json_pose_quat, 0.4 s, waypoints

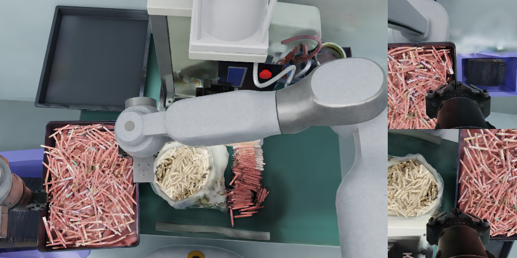R 356 172 69, 11 20 -97, -14 97 18, 4. L 210 374 93, 0 -1 -100, -13 99 -1, 4. Camera 95 9 1009, 34 2 -94, 6 -100 0
{"right": {"position": [0.356, 0.172, 0.069], "rotation": [0.060, -0.064, 0.991, 0.097], "gripper": 0.004}, "left": {"position": [0.210, 0.374, 0.093], "rotation": [0.002, 0.063, -0.998, 0.005], "gripper": 0.004}}

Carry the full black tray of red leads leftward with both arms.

{"right": {"position": [0.351, 0.172, 0.031], "rotation": [0.061, -0.043, 0.993, 0.094], "gripper": 0.000}, "left": {"position": [0.215, 0.381, 0.056], "rotation": [0.008, 0.043, -0.999, 0.004], "gripper": 0.000}}
